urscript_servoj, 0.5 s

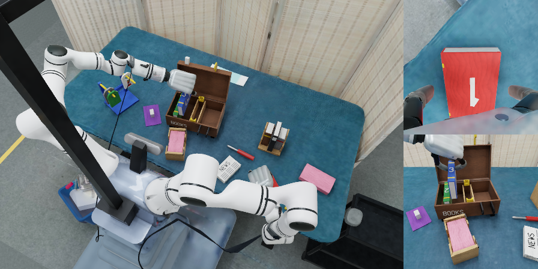R joints 15 -69 -8 -83 -103 64 -37, 263 -374 46, 12 -13 -98, 71 70 -1, 94, tips -5 70 143, -12 152 152, -15 87 76, -34 78 72, -51 80 66. L joints -54 -79 -41 -72 3 -25 145, 483 59 181, 28 3 -96, 12 -99 1, 21, tips 1 94 121, 21 117 148, 21 87 84, 37 78 73, 54 80 67. Camera -237 -341 1155, 48 22 -85, 42 -91 1
servoj([0.2576, -1.2034, -0.1329, -1.4406, -1.8039, 1.1095, -0.6389]) # right
rq_move(25) # right
set_thumb([-0.005, 0.070, 0.143]) # right
set_index([-0.012, 0.152, 0.152]) # right
set_middle([-0.015, 0.087, 0.076]) # right
set_ring([-0.034, 0.078, 0.072]) # right
set_little([-0.051, 0.080, 0.066]) # right
servoj([-0.9428, -1.3847, -0.7192, -1.2582, 0.0608, -0.4325, 2.5247]) # left
rq_move(203) # left
set_thumb([0.001, 0.094, 0.121]) # left
set_index([0.021, 0.117, 0.148]) # left
set_middle([0.021, 0.087, 0.084]) # left
set_ring([0.037, 0.078, 0.073]) # left
set_little([0.054, 0.080, 0.067]) # left

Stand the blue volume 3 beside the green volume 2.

rq_move(9) # right
set_thumb([-0.005, 0.071, 0.143]) # right
set_ring([-0.034, 0.079, 0.072]) # right
servoj([-0.9316, -1.4248, -0.7185, -1.2130, 0.0683, -0.4575, 2.5515]) # left
rq_move(255) # left
